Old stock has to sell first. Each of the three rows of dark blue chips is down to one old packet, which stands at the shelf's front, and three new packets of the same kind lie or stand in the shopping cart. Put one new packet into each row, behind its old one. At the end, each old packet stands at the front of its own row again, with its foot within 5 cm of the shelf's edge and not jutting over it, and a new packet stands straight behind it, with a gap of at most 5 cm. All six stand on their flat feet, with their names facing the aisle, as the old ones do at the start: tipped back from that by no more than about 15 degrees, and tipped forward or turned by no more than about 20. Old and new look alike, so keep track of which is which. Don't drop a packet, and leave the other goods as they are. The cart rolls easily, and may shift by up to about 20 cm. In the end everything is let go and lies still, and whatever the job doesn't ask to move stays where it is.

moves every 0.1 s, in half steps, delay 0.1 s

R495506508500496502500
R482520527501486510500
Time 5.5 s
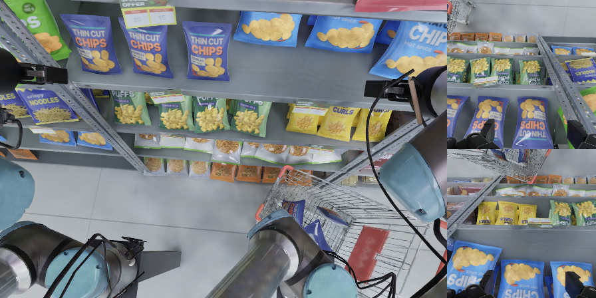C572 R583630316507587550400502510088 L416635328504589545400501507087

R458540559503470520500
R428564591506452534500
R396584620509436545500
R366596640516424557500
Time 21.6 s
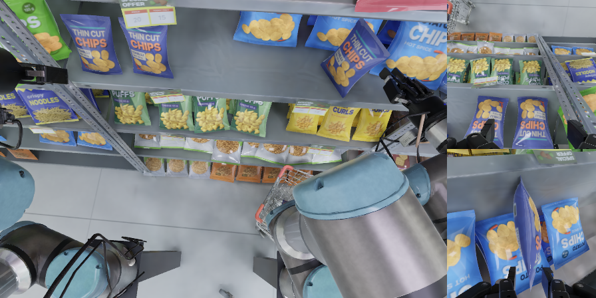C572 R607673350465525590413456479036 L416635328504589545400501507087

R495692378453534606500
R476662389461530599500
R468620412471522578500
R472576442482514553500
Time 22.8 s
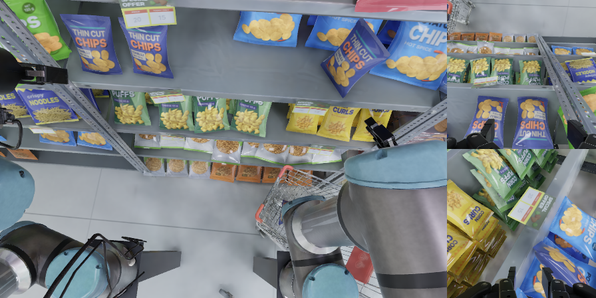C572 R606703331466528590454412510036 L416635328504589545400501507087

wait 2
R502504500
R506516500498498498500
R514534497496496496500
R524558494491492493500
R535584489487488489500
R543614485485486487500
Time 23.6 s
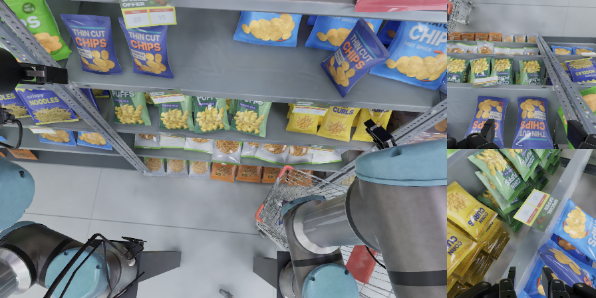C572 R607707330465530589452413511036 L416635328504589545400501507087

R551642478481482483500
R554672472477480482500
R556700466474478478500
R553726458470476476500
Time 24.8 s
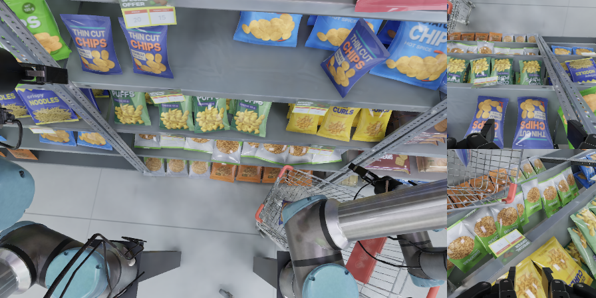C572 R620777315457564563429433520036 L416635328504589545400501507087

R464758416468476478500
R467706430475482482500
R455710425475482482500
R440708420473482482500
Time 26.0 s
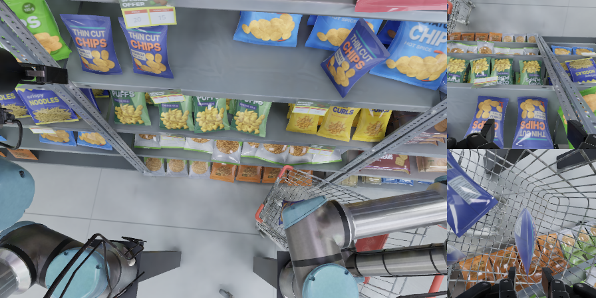C572 R600849286464589527411459520036 L416635328504589545400501507087

R464542472492496495500
R479524483
R487512493
R494508496
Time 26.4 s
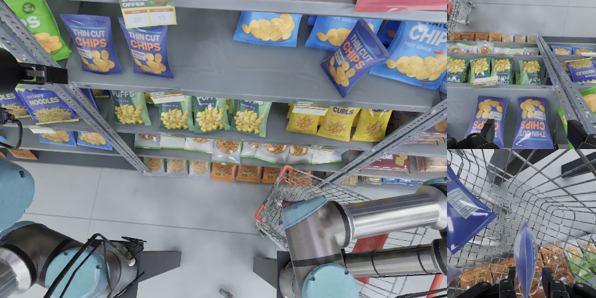C572 R595855282466591523410462519036 L416635328504589545400501507087

R496504498
R498504500
hold
hold
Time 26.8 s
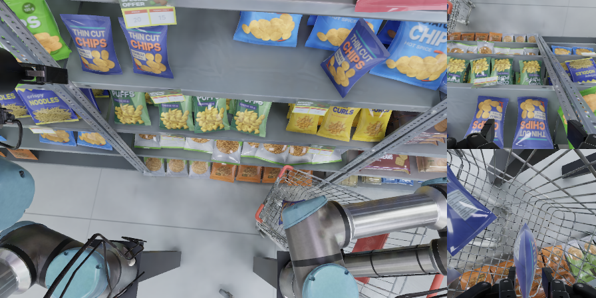C572 R594856281466592522410462519036 L416635328504589545400501507087

hold
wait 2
R496510502500500502518
R494520506500502502518
R491530509500502502535
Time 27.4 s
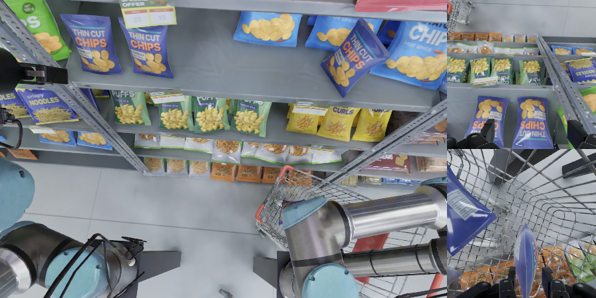C572 R594856281466592522410462519036 L416635328504589545400501507087

R489536511498504504535
R487540513498504502522
R485542513498502502518
R483544513500502502505
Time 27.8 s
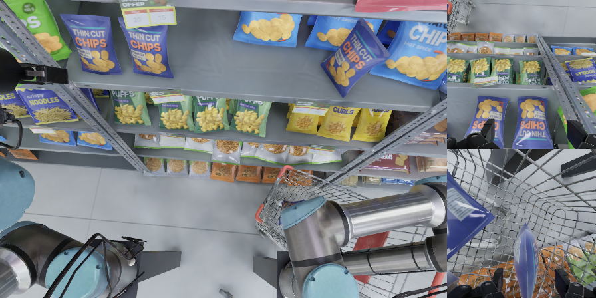C572 R593860283466591522410461521069 L416635328504589545400501507087

R485540511
R483542511500502502491
R483542509500500500490
R483540509500500500490
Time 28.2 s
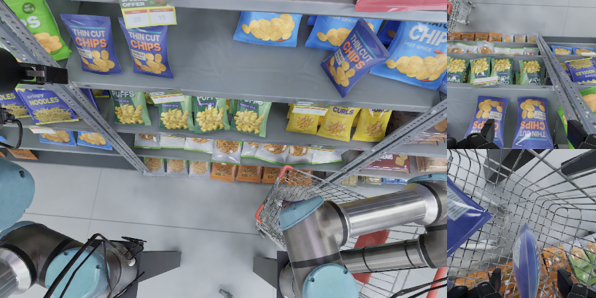C572 R591866284465591522411461521072 L416635328504589545400501507087

R485540509
R489530509500500500460
R492522507500500500460
R494514504500500500460
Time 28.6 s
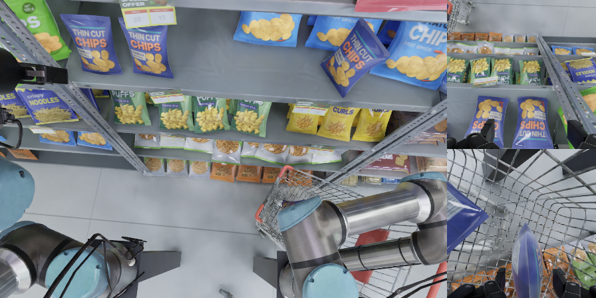C572 R589870285465591522410461521062 L416635328504589545400501507087

R496508502500500500460
R498504500500500500460
R498502500500500500467
R498500500500500500469
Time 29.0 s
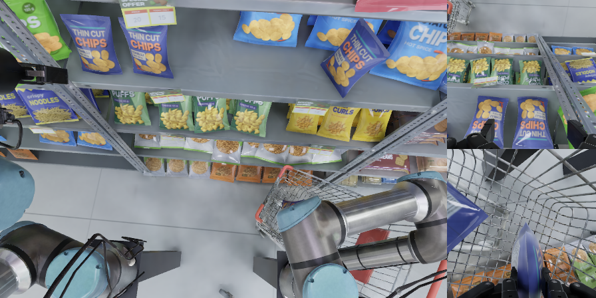C572 R589872285465591522410461521030 L416635328504589545400501507087

R498500500500500500470
R498488500500500500470
R500476500
R500476500
R502468500
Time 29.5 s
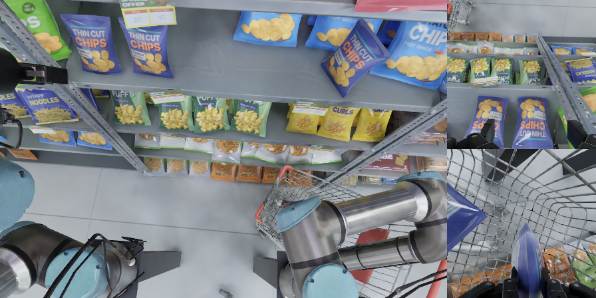C572 R588871285465591522410461521029 L416635328504589545400501507087

R502462502
R502456500
R502452502
R502454500
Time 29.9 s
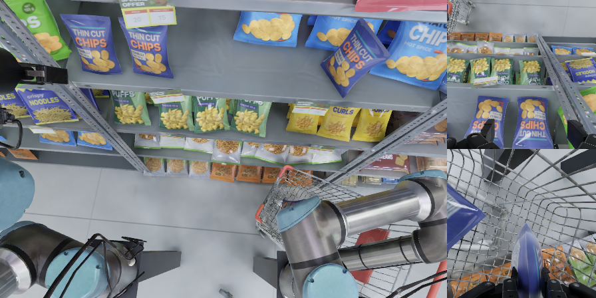C572 R588867285465591522410461521029 L416635328504589545400501507087

R502464500
R502476500
R502486500
R504492502
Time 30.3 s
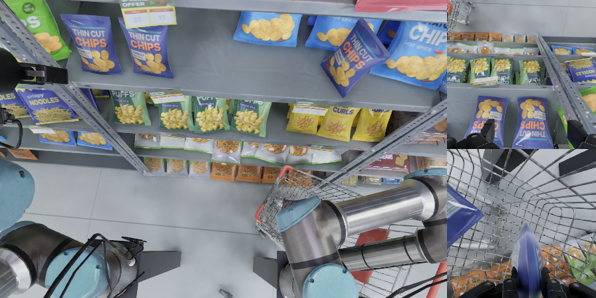C572 R588862285465591522410461521029 L416635328504589545400501507087

R504494502
R504496502
hold
hold
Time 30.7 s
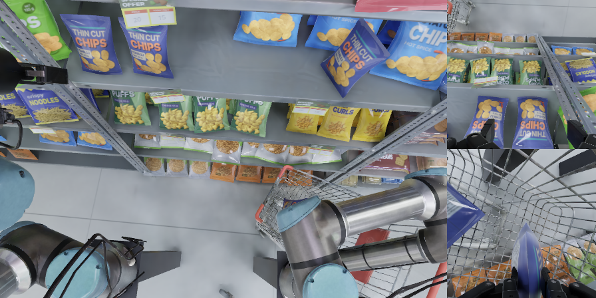C572 R589862285465591522410461521029 L416635328504589545400501507087

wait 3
R502500500
R512492503500494500490
R528480506500488500490
R549462511500478500490
R567442517498468498490
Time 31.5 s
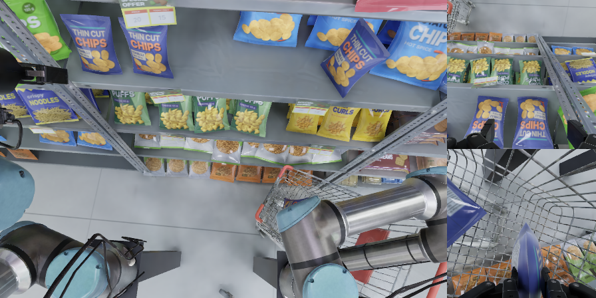C572 R590861286465591521410461519029 L416635328504589545400501507087

R582418524498458498490
R592394532498450498490
R597368537498442498490
R595340543498434498490
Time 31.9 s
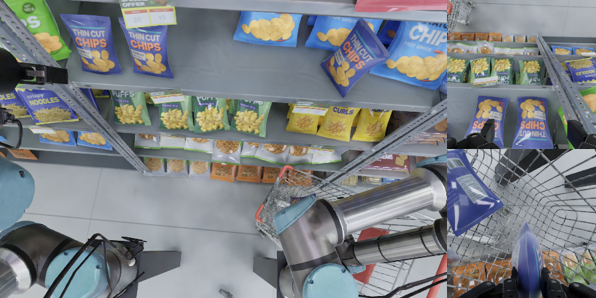C572 R599852289463592515408461505029 L416635328504589545400501507087

R588314548498428500490
R574290549498424500490
R558268548498420502490
R537248545496418502490
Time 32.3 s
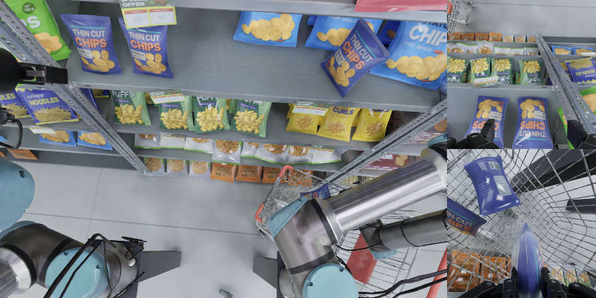C572 R611831294460592503410462479029 L416635328504589545400501507087

R520302533498436502490
R504294526498436504490
R487286519498434504490
R471266512498428506490
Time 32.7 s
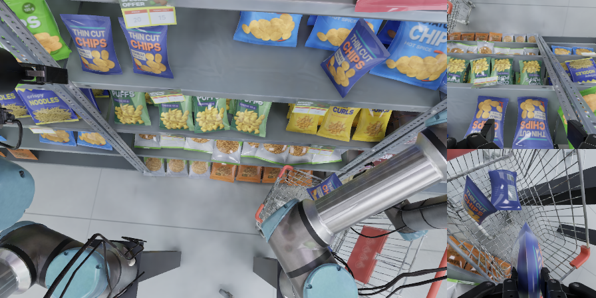C572 R614804299460591490421460454029 L416635328504589545400501507087

R454250503496424506490
R439248490497424508490
R426258479497426508490
R419274468497432510490
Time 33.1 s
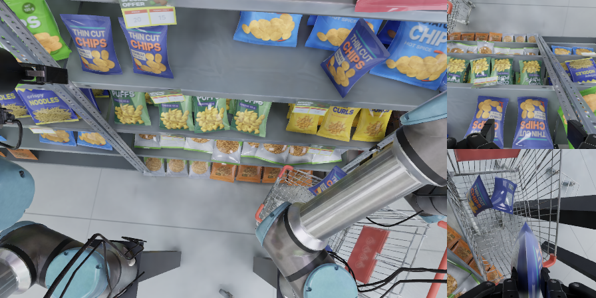C572 R610775300463590477440458432029 L416635328504589545400501507087

R419296460497436510490
R423324457497444508490
R431352457497452508490
R441384462498462506490
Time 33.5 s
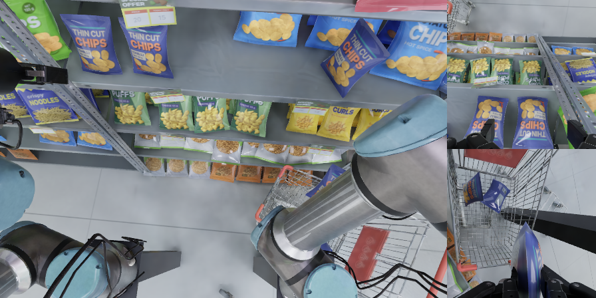C572 R600750296467588467461455419029 L416635328504589545400501507087

R458418469498472504490
R473448480498482502490
R485472487500490502490
R491486493
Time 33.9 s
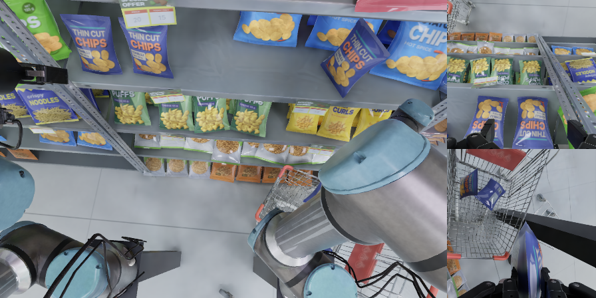C572 R595738293469587462473454416029 L416635328504589545400501507087

R498494496
R498498498
R500498498
hold
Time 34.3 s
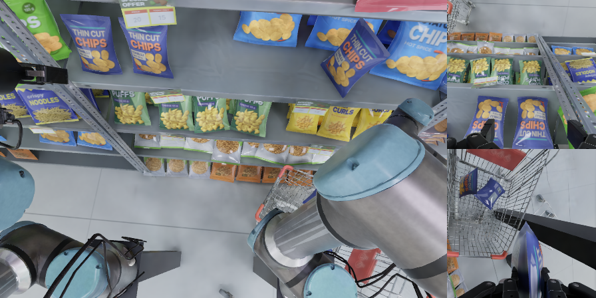C572 R594737292470587462475454415029 L416635328504589545400501507087

R501490510504500500490
R497458540514502501490
R490408585532504502490
R479342634552504502490
R458270669573502505490
R460300641560502504490
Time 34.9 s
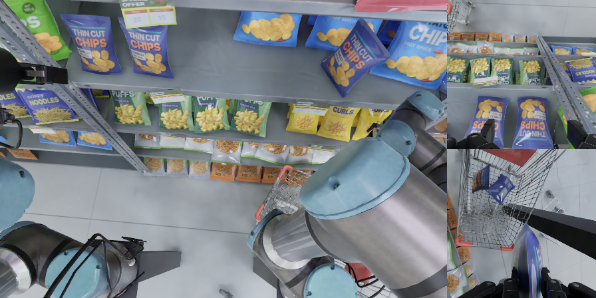C572 R593728301469591472474464411029 L416635328504589545400501507087

R434244649575498505490
R445304606554498504490
R414242610569494505490
R429300579552496504490
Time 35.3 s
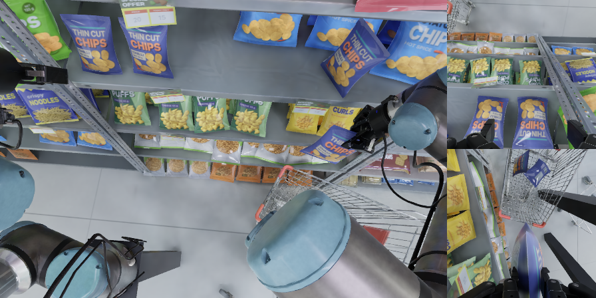C572 R587701318467594498474489404029 L416635328504589545400501507087

R391234578569492505490
R412292554552492502490
R375236545566488503490
R400298529550490502490
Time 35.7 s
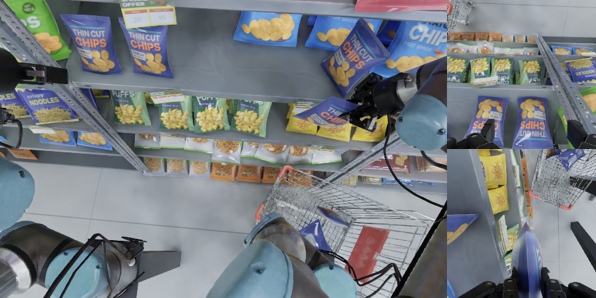C572 R576673328465591521477513404029 L416635328504589545400501507087

R367256514560486504490
R396316505546490503490
R373292491550486502490
R370298479550486502490
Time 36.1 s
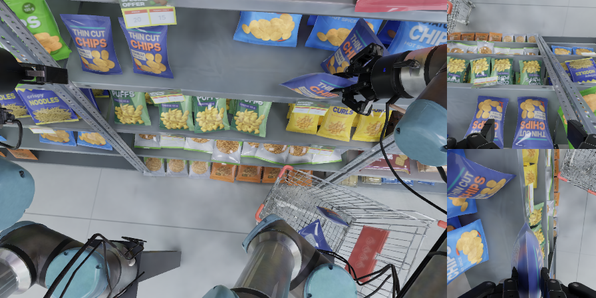C572 R562646330462584540481535408028 L416635328504589545400501507087

R382326476542488503490
R412374478532490502490
R445422486520494501490
R469458492510496501490
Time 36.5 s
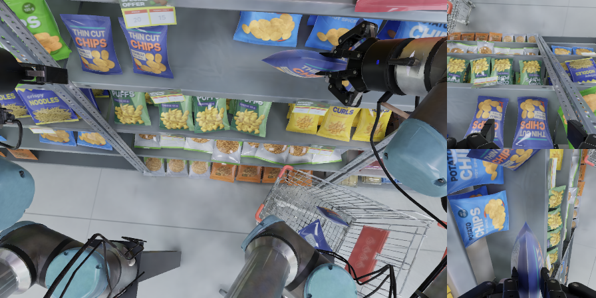C572 R549626328459575552485551415028 L416635328504589545400501507087

R486478497
R494488498
R498494500
R500496500
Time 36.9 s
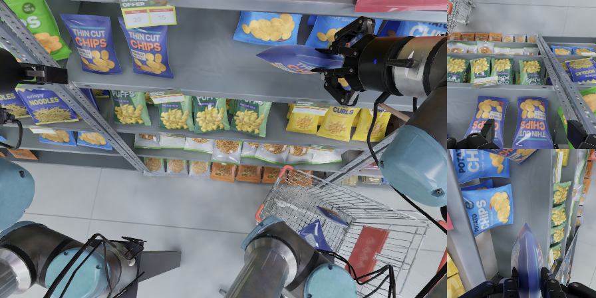C572 R546622327458573554486553416028 L416635328504589545400501507087

hold
hold
hold
hold
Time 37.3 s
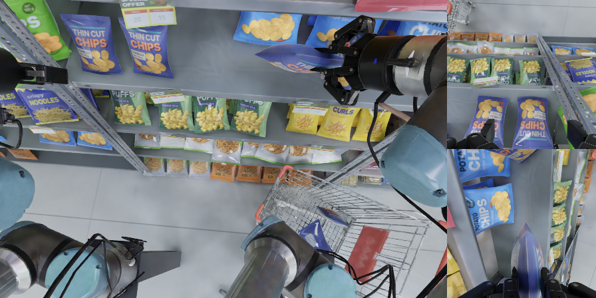C572 R546621327458573554486553417028 L416635328504589545400501507087

hold
R492500499494500500490
R465492492480498505490
R430484479461496511490
R393474463439494512490
R364466446418492510490
R349462431408490501490
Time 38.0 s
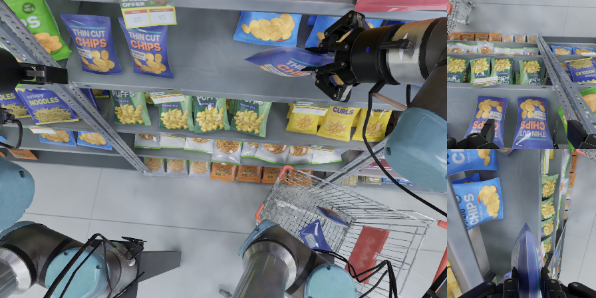C572 R539620325455578542485540410028 L416635328504589545400501507087

R350462422407490491490
R368466423417490484490
R399474435437492482490
R432482453459494485490
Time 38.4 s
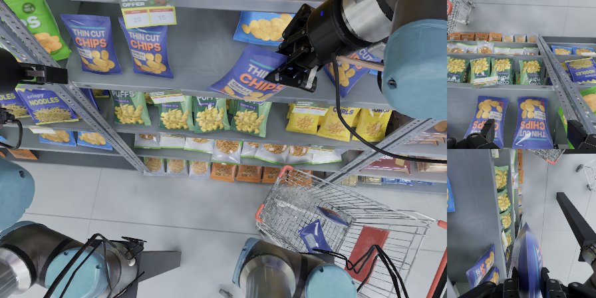C572 R522615317454588509489504401028 L416635328504589545400501507087

R460490471477496490490
R479494483488498495490
R489498491494498496490
R496498494
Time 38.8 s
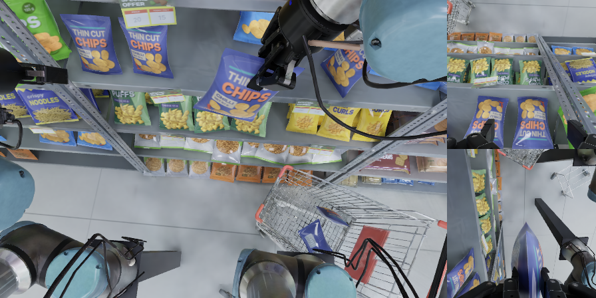C572 R516614313459591496491491401028 L416635328504589545400501507087

R498500496
hold
hold
hold
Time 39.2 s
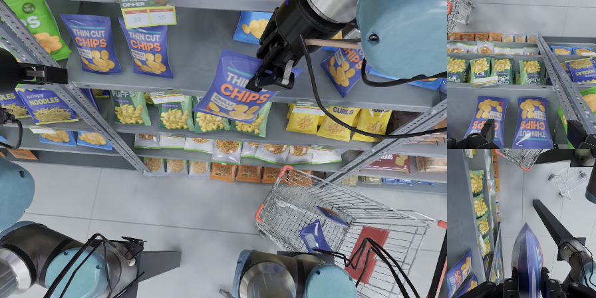C572 R515614312459591495491490401028 L416635328504589545400501507087

hold
L506500500500504500500
L522496500498512498500
L548492503496528498500
L583486504492546497500
L614480502492564495500
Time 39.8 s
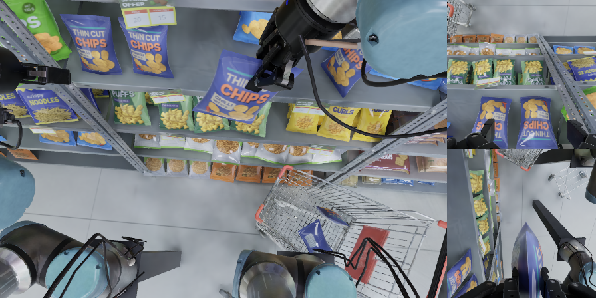C572 R515614312459591494492490401028 L419635328507590544401502512087

L644472498489582491500
L670464492491596487500
L690454487493606482500
L703444478497614480500
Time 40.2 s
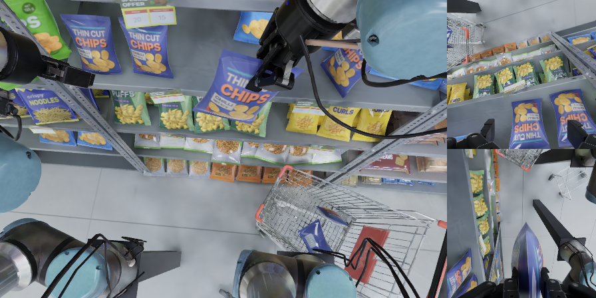C572 R515614312459591495492490401028 L435632328522591535410506542087

L708434471500620476500
L710426463506620472500
L703420457510618467500
L693416454511612463500
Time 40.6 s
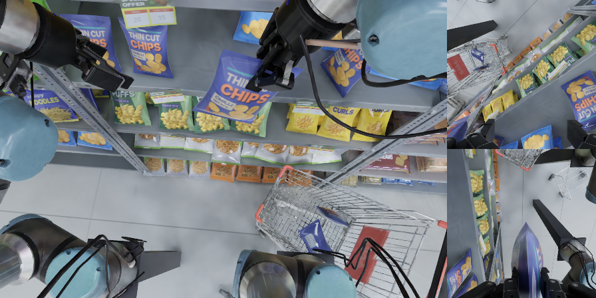C572 R515614312459591495491490401028 L459625325544588518441513580087

L677416451513604461500
L657418453513594461500
L633426456514580465500
L606436464512564469500
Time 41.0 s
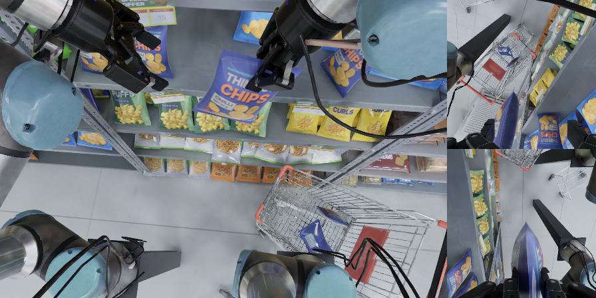C572 R515614312459591495491490401028 L481615319561579498484515598087

L576452473508546477500
L549468482505530486500
L529482490503516492500
L516490495502508496500
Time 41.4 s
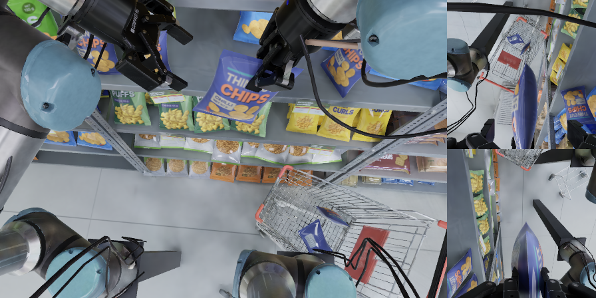C572 R515614312459591495491490401028 L491609316567573487507512599087

L508496497
L504498500
hold
hold
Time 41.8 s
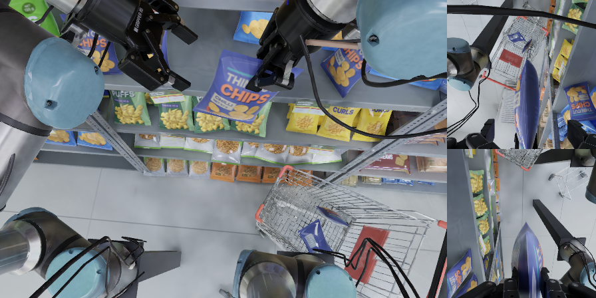C572 R515614312459591495491490401028 L493608315568572486509511599087

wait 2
L506510500
L510520497500502498500
L516532497
L518540497
L520542497498502498500
L516538497
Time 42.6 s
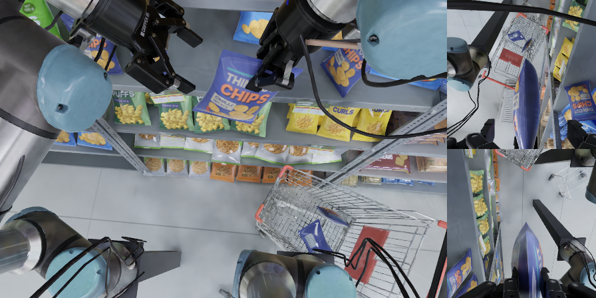C572 R515614312459591495491490401028 L495611315569571485510511599087

L520536495498502498491
L522538494498502498491
L524538494498502498491
L526540494
